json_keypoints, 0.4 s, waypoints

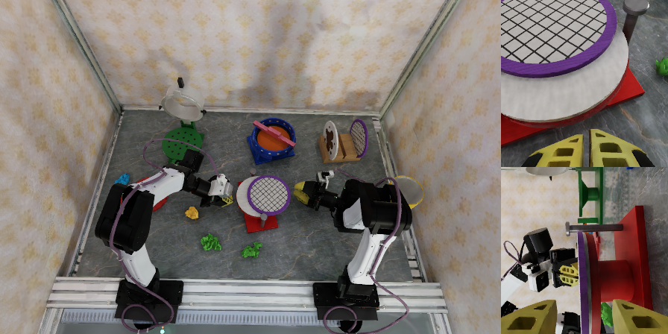R 325 -160 85, 33 94 -7, -2 -7 -100, 32. L 283 65 77, -12 -81 -58, -99 15 0, 0. Camera -108 11 995, 50 -1 -87, 1 -100 2
{"right": {"points": [284.8, -272.8, 94.0, 325.3, -158.2, 111.1, 324.3, -161.9, 59.2]}, "left": {"points": [297.6, 161.8, 146.1, 273.3, 66.5, 76.7, 293.1, 63.5, 76.8]}}

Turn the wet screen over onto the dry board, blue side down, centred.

{"right": {"points": [292.5, -276.4, 90.0, 328.9, -160.6, 106.7, 327.8, -163.7, 57.2]}, "left": {"points": [297.7, 161.8, 146.1, 273.4, 66.6, 76.5, 293.2, 63.6, 76.6]}}
